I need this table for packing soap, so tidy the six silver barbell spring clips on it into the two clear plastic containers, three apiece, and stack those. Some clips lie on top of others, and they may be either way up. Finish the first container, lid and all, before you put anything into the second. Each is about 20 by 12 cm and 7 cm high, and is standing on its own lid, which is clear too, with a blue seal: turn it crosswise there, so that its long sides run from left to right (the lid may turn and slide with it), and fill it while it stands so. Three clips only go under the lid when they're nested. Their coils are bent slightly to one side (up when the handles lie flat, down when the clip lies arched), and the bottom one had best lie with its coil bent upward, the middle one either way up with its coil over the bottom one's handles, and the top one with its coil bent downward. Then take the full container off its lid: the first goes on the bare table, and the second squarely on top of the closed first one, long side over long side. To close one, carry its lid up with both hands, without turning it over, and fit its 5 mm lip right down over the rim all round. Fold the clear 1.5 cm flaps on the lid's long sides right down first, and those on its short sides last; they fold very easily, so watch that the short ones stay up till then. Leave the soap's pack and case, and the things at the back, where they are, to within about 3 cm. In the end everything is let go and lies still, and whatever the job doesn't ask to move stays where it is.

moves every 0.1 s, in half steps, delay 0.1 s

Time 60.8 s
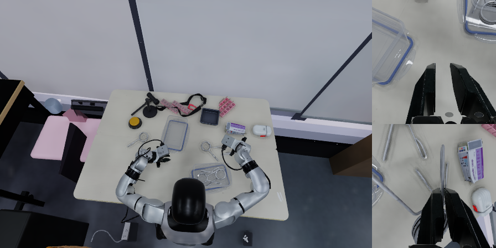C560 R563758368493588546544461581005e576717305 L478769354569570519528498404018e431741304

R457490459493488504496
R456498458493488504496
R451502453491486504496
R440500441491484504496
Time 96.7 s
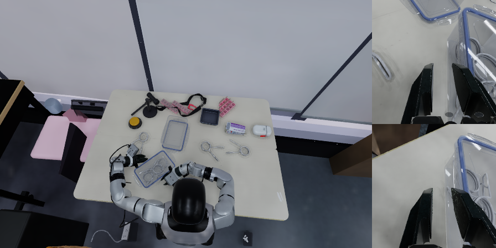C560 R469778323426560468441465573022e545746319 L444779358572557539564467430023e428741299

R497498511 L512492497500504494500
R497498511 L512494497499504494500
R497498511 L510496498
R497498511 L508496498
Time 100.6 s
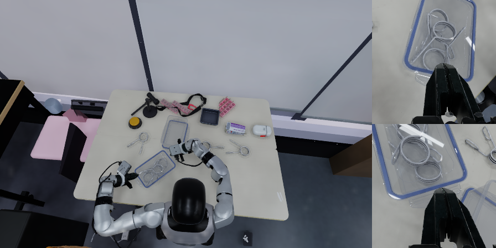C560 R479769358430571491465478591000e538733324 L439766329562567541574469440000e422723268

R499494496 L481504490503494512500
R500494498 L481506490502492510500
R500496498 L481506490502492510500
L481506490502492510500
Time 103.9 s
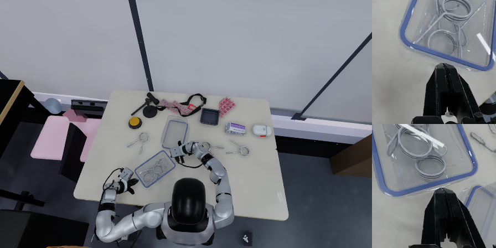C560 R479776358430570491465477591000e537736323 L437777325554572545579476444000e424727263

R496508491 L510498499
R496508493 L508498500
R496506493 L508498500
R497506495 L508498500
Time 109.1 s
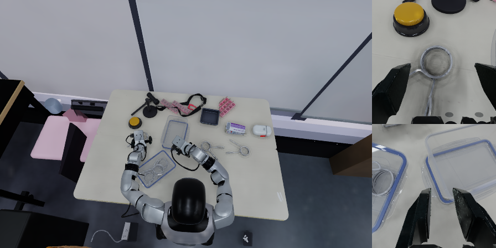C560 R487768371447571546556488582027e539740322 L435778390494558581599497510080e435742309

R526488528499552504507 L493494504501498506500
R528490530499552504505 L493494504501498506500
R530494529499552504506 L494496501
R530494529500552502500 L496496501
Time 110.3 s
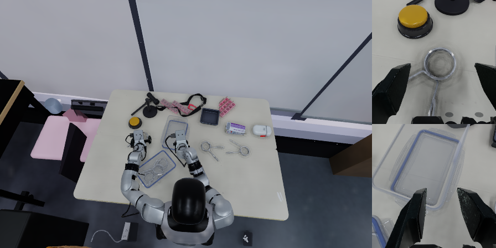C560 R492767380491570571599498514037e518743316 L434778390491558581599499511080e435742309

R521488519506538499500
R517490516505532497500
R519492518506534499500
R521490519506538499500
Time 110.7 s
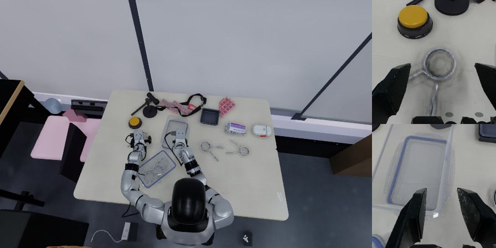C560 R493767382503570572600500495037e515740316 L434778390491558581599499511080e435742309

R519488516506530499500
R515494509503516497500
R512492507505506495500
R510488508505504495500
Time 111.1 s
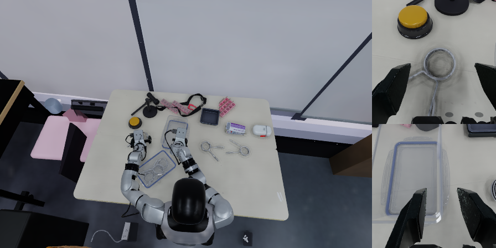C560 R494767383512570570598501482037e514737316 L434778390491558581599499511080e435742309

R510486508507502494500
R508484508507502494500
R508486508505500495500
R505494503
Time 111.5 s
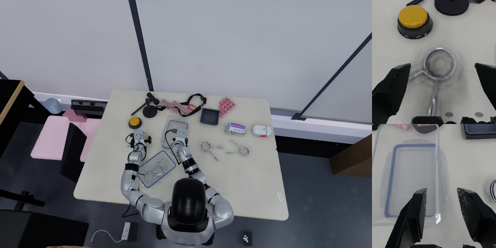C560 R495766383514569571598501481037e514736316 L434778390491558581599499511080e435742309

R505496503
R502498501
hold
hold
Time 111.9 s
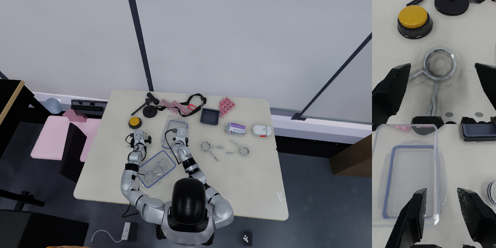C560 R496766384515568572598499481037e514736317 L434778390491558581599499511080e435742309

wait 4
R495522503
R494544508500500502500
R496554507
R501552504
R500542502
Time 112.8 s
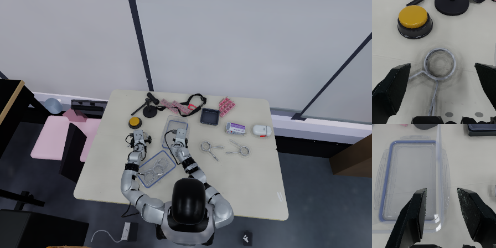C560 R495772385514568572598500481037e514734317 L434778390491558581599499511080e435742309

R502536500
R500522500
R500512500
R499504502500502500463
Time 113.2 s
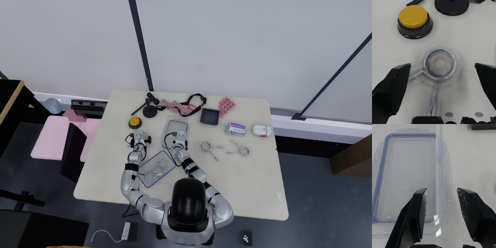C560 R495777385514568572598499481037e514733318 L434778390491558581599499511080e435742309

R500504502500502500463
R499504502500502500476
R498500500500500500495
hold
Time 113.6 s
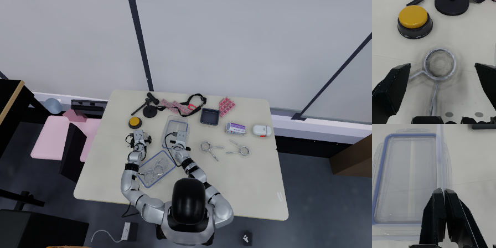C560 R495777385514567573598500481002e514733318 L434778390491558581599499511080e435742309

hold
hold
R506502507497490497499
R507502504500488498499
R517504504498478499499e523574486
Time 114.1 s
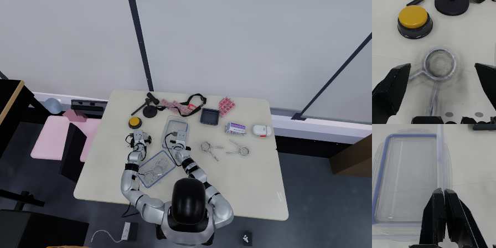C560 R495777385513567573599500483002e515734318 L434778390491558581599499511080e435742309

R521506501498468500499e532592481
R526496504501460498499
R527502499498458492499
R518504499497460497499
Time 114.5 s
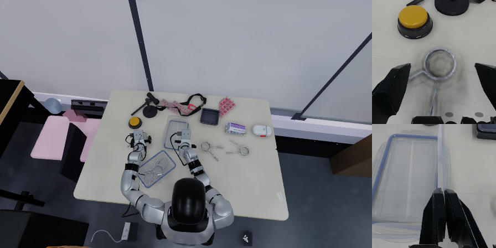C560 R500777388500567575600501499002e521744316 L434778390491558581599499511080e435742309

R515504494498460499499
R516506490496460501499
R515508480496458501499
R517508471496458501499
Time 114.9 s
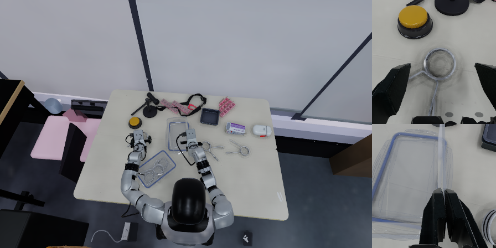C560 R505777388485566573598499521002e529748317 L434778390491558581599499511080e435742309

R518508458496460501499
R520508449496464501499
R519506444494468501498
R518506440494472501498
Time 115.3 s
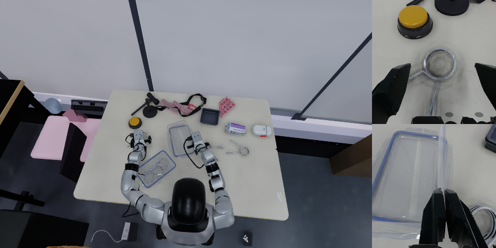C560 R512777382469566568590498543002e541752315 L434778390491558581599499511080e435742309

R521506437495478503498
R525508436495482503498
R527506437495484503498
R531508436494486501498
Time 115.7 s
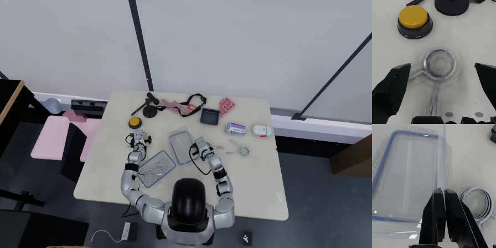C560 R516777374462566565585498552002e549756310 L434778390491558581599499511080e435742309

R533508436494488501498
R538508437495490503498
R542508438495492503498
R544508439495492503498
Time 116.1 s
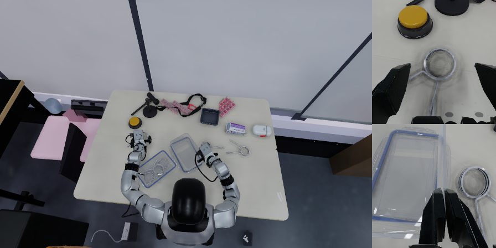C560 R521777364457566562581498559002e558757304 L434778390491558581599499511080e435742309

R545508441494492501498e559490450
R547506443494494501498e560484445
R548508444492494502498
R548506446493494504498
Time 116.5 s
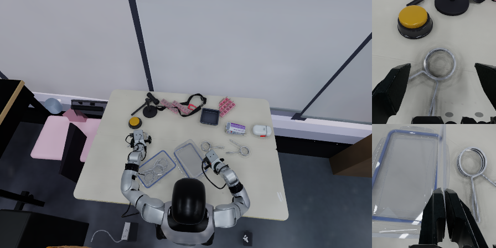C560 R529777354454566559577497564003e569755294 L434778390491558581599499511080e435742309

R553506449495492503498
R557506450494492501498
R558506454496490501498
R562506459496488499498
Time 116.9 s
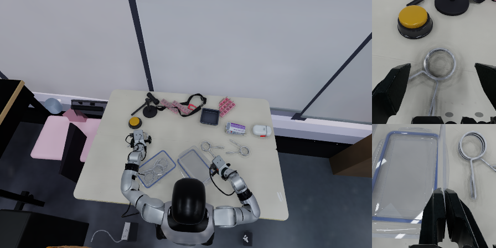C560 R536777347448566555573499569002e576751285 L434778390491558581599499511080e435742309

R568506466498486499498
R573506471497484497498
R573506477497480497498
R572506484497476497498
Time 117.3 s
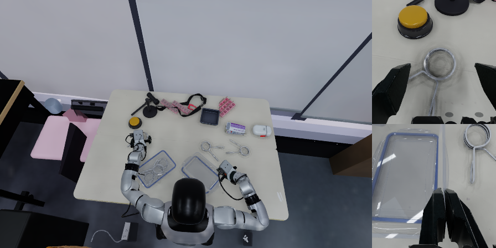C560 R545777340439565546561500580002e581744277 L434778390491558581599499511080e435742309

R564506492497474497498
R555508496497472495498
R542508502497470495499
R532508504497468495499
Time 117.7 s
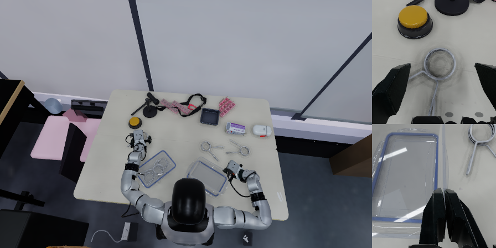C560 R551777340433565535546501589002e582742279 L434778390491558581599499511080e435742309

R522508507497468497498
R511508510497468497498
R501508512498468499498
R495508514498468499498
